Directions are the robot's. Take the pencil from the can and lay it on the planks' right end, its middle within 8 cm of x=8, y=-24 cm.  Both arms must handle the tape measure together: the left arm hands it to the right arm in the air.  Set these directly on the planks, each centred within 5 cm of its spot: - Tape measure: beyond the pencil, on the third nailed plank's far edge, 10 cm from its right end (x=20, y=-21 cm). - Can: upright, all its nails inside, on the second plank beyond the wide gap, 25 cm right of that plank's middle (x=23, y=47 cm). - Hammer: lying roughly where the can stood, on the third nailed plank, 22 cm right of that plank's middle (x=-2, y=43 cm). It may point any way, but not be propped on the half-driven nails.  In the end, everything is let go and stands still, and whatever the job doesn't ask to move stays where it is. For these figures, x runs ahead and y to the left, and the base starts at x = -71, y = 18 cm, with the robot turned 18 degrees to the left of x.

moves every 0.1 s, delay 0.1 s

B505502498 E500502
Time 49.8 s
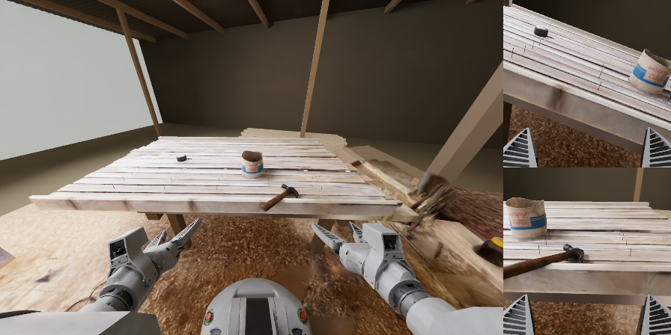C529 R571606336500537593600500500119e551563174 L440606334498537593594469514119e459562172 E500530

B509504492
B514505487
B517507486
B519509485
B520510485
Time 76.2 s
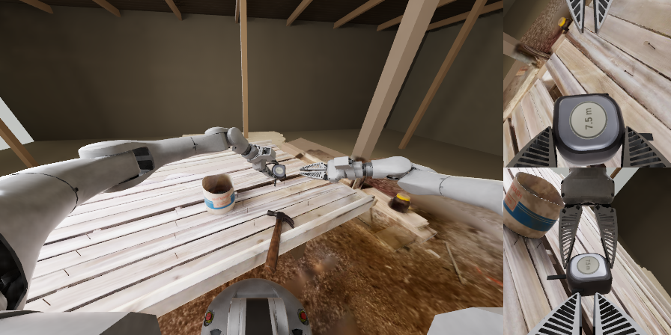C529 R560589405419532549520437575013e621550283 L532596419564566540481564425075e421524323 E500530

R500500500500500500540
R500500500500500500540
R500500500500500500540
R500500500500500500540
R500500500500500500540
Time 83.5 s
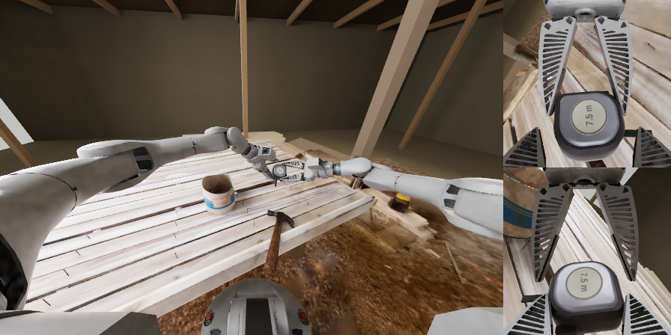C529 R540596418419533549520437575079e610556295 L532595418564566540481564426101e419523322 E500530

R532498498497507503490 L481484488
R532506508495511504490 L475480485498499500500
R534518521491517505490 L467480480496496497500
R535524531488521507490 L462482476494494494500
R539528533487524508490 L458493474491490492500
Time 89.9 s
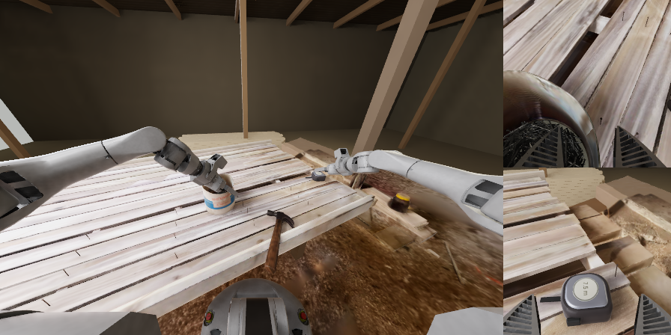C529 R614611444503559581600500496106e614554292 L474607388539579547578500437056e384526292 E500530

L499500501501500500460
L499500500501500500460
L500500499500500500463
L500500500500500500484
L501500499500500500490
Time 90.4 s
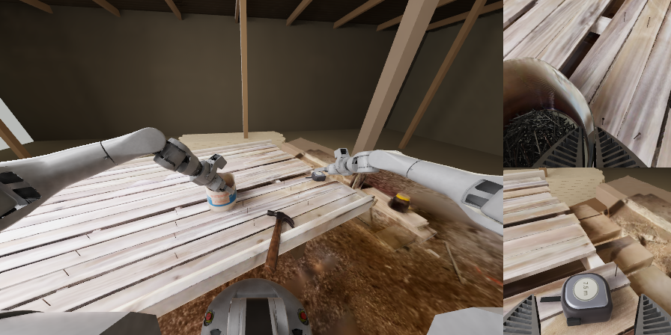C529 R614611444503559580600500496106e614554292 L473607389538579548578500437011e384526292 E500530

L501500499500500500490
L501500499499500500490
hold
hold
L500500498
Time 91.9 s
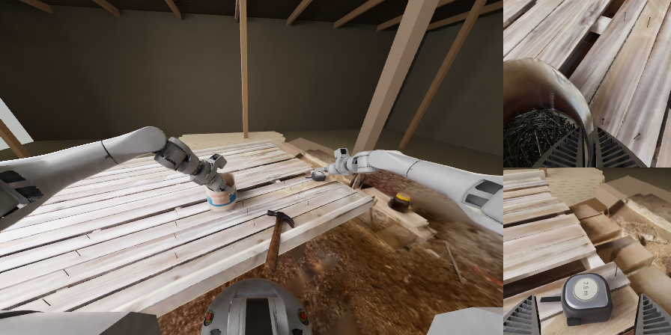C529 R614611444503559580600500496106e614554292 L473607388538579547578500437010e384525292 E500530

L499469505503499502490
L498457512504498503491
L494460530505496503491
L490469543504493502491
L486484557503490501491
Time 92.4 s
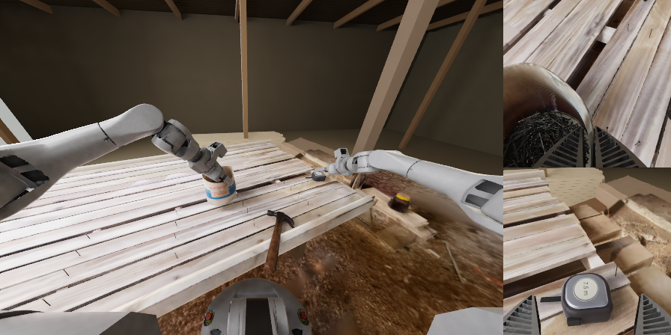C529 R614611444503559580600500496106e614554292 L472595393533580550580504440009e387521296 E500530

L486492565502488500491
L483495573503486500491e529490532
L484495573502486500491e534487532
L486490570504488500491
L488494563504489500491
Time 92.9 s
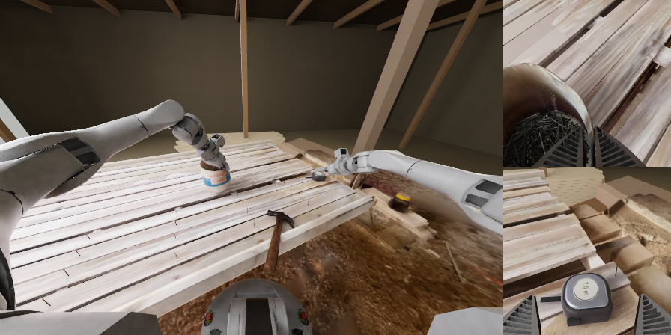C529 R614611444503559580600500496106e614554292 L463596423521581555591505458009e399518310 E500530

L494508542502493499491
L496514531502495500491
L498516518502497500491
L498515511
L499511507
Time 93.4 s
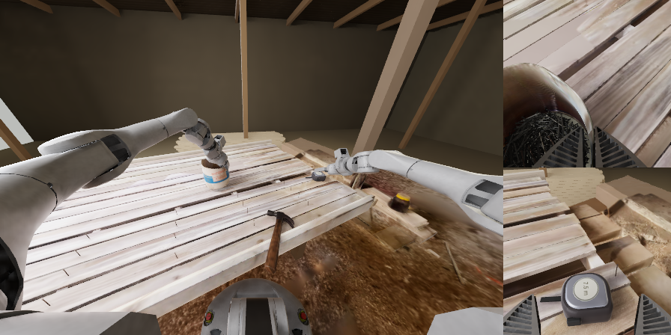C529 R614611444503559580600500496106e614554292 L461603437516580558594505467009e410519318 E500530

L498508506
L498504507
L497504505
L497502504
L497501503
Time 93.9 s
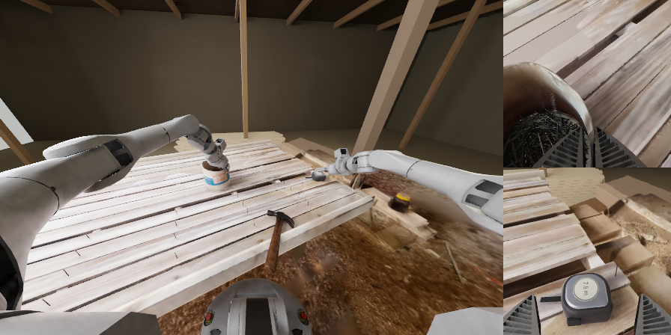C529 R614611444503559580600500496106e614554292 L461606438516579558594505467009e410521318 E500530

L497501503
L497501503
L497501503
L497501503
L497501503
L498500501
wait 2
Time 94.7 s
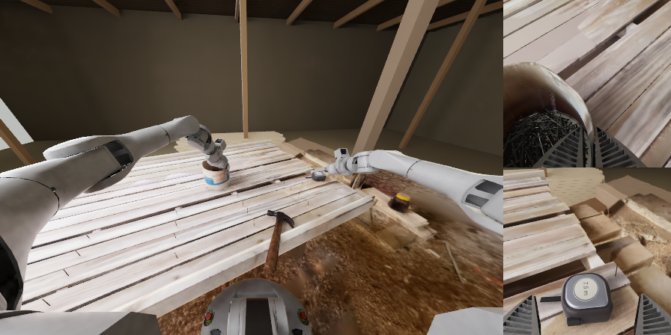C529 R614611444503559580600500496106e614554292 L460607439516579559594505467009e410521318 E500530

L499500500500500500540
L499500500500500500540
L499499501500500501538
L499499501500500501514
L500498500500500500506
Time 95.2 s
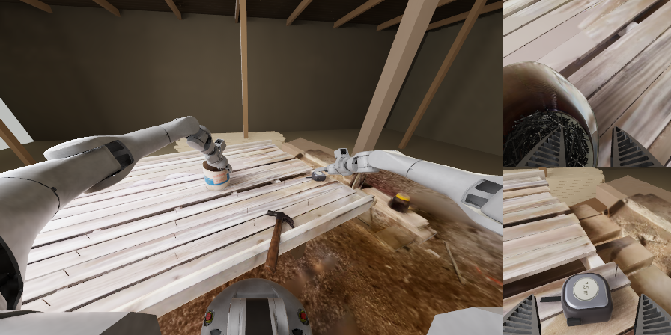C529 R614611444503559580600500496106e614554292 L460607439516579559594505467052e410521318 E500530

hold
hold
L501498500
L500496499
L500494498
L499482492
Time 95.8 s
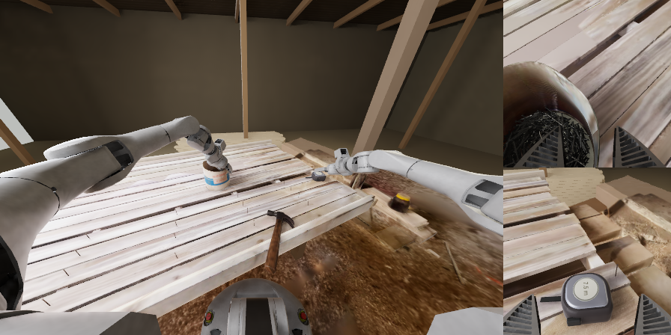C529 R614611444503559580600500496106e614554292 L460607439516579559594506467055e410521317 E500530

L498471486
L494457479
L492448474
L497452472500501502500
L504460470498502503500
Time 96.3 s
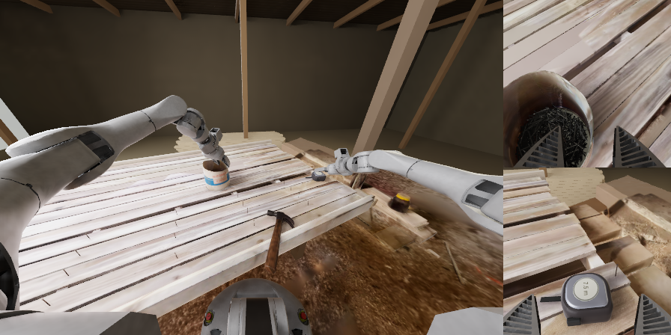C529 R614611444503559580600500496106e614554292 L458589429516580558594505468055e403516313 E500530

L519477467495505504500e504474500
L529489467494506506500e514472506
L541494465492507507500
L550499461491509507500
L553505458491509507500
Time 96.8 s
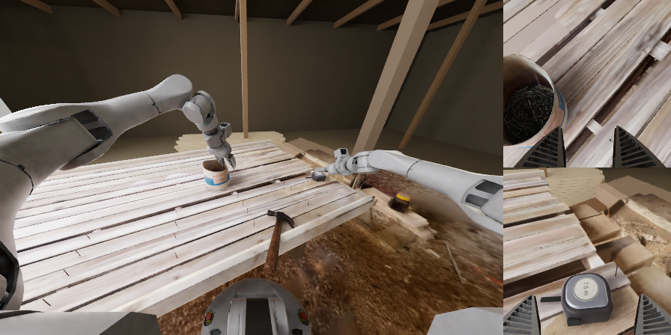C529 R614611444503559580600500496106e614554292 L471585411512588546591509458055e408506315 E500530

L553507457491509506500e536473511
L553509458493507504500e533474507
L553506460495505502500
L551512457497504501500
L550516456498503500500
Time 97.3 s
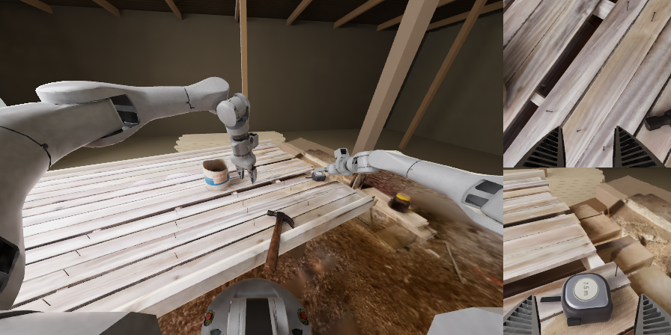C529 R614611444503559580600500496106e614554292 L496593388509595531584509447055e424497320 E500530

L548519455500502498500
L547521456502500496500
L541523458503498495500e509495500
L536522461503497494500e509497501
L530517469504497493500
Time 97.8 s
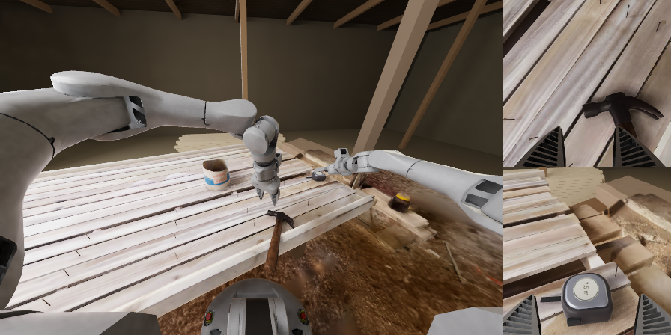C529 R614611444503559580600500496106e614554292 L517605366514594532585506447055e430494321 E500530

L525515476504497493500
L515514482502498496500e507499501
L510510487501499497500e510492499
L508500496
L503497500
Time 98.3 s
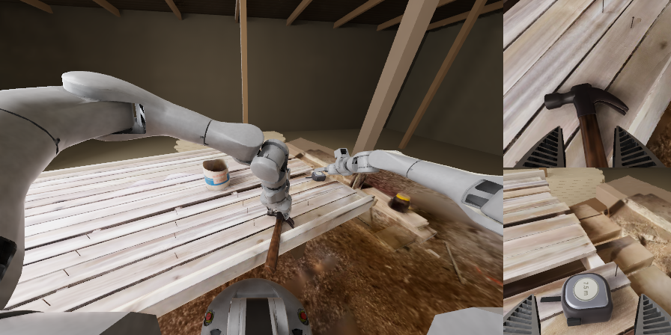C529 R614611444503559580600500496106e614554292 L526612356520591536587500451055e433495322 E500530

L501498501
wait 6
L501506503500498500500
L502513506499495501500
L503526508498493501500e525504504
L503536508497492501500e530506505
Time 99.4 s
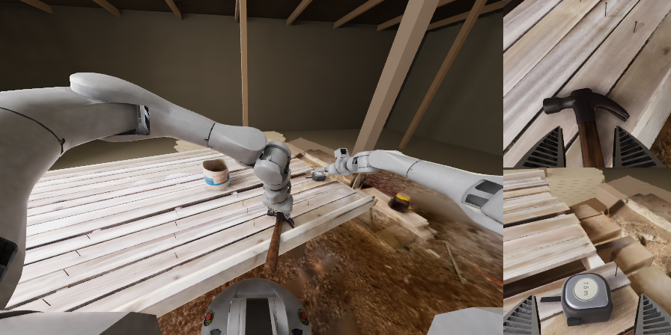C529 R614611444503559580600500496106e614554292 L527615358519591537589501454055e436496322 E500530

L505528506499495501500
L504524502499497501500
L502519499
L501515499e515494498
L500510499e517487495
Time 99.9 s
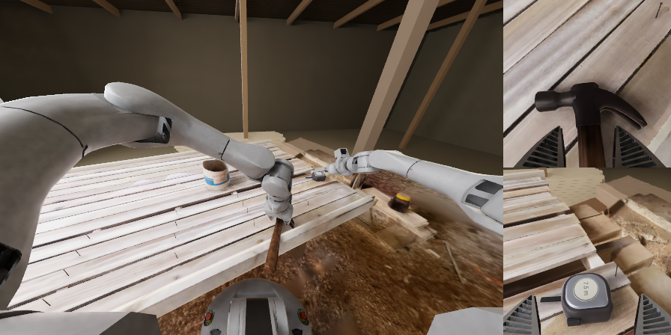C529 R614611444503559580600500496106e614554292 L528628361515592537592501460055e445499324 E500530

L502502502
hold
Le504496498
Le503496498
hold
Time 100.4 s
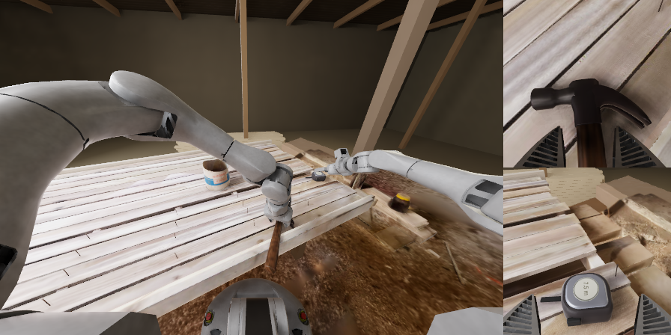C529 R614611444503559580600500496106e614554292 L528630361515592537591501460055e450496323 E500530

hold
hold
L500500499500499500460
L500500499500500500460
L499500499500500500464
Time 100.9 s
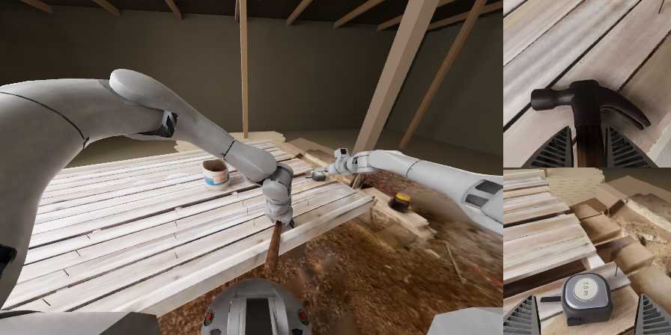C529 R614611444503559580600500496106e614554292 L528630361515592537592501460031e450496323 E500530

L499500498499500500475
L500500499500500500475
L500500499500500500475
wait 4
L499492499
L499483499
L497466503
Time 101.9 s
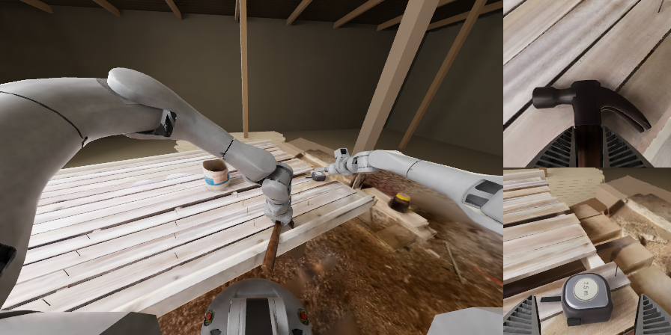C529 R614611444503559580600500496106e614554292 L528628360515592537592501461026e449494322 E500530

L494455506e488466486
L483462515502498498490e481470486
L474472522504498497490
L457488531504496497490
L449496538505495496490
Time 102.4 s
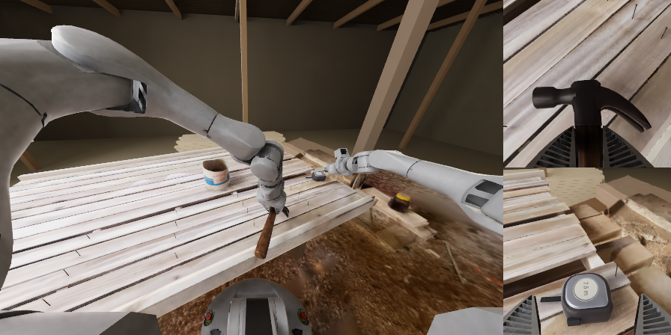C529 R614611444503559580600500496106e614554292 L519614365516591539593499463026e439484317 E500530

L440499538504493496490
L439496537504493496490
L437495538504493498490
L437495537504493498490
L437493537504493498490e457512483
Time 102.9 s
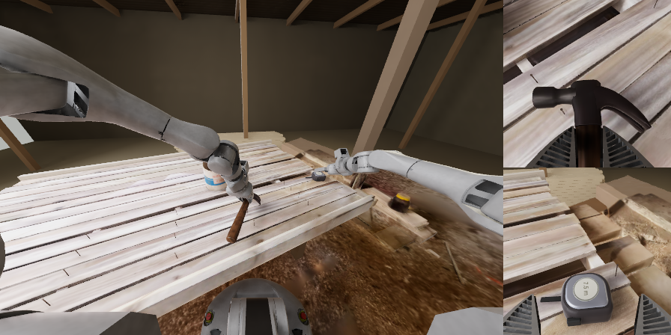C529 R614611444503559580600500496106e614554292 L489615383516588546596497474026e418485312 E500530

L437493536504492498490e458515482
L443504530502493499490
L451511524502494499490
L468520517502496499490
L480529511
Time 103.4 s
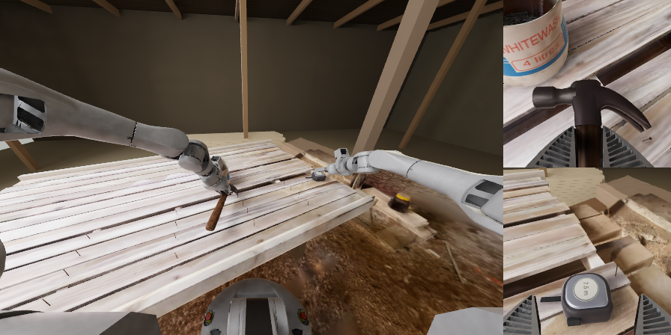C529 R614611444503559580600500496106e614554292 L462617397512585551599495484026e404491307 E500530

L491528506e497522507
L496523503e497520506
L498518501
L497514501
L499507504
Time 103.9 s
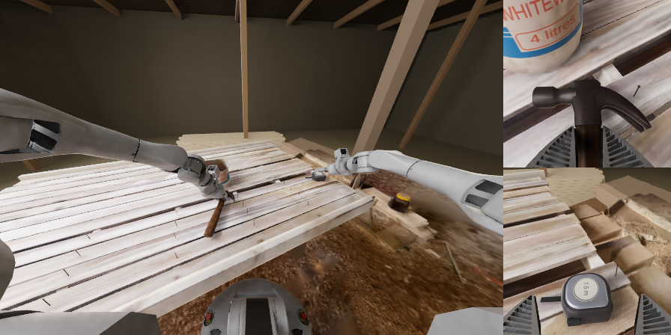C529 R614611444503559580600500496106e614554292 L458629399512585551599495486026e402499309 E500530

L500506503
L500503503
L500500503
L500498503
L500498503
